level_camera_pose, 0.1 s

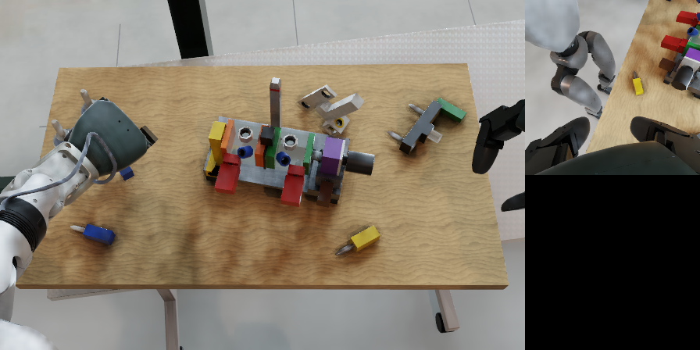R 225 555 275, -59 74 -33, -35 13 93, 41, tips -28 52 125, -26 100 122, -53 37 50. L -216 691 385, -17 96 22, 81 1 59, 13, tips 16 70 117, 19 92 115, 49 35 46. Camera 803, -3 89 46, 100 3 0
R556639319441574467465513593041t500500500i500500500m500500500 L446673346483596522581501559013t500500500i500500500m500500500

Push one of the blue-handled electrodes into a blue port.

R556639319441574467465513593045 L446671347484596524581499559000
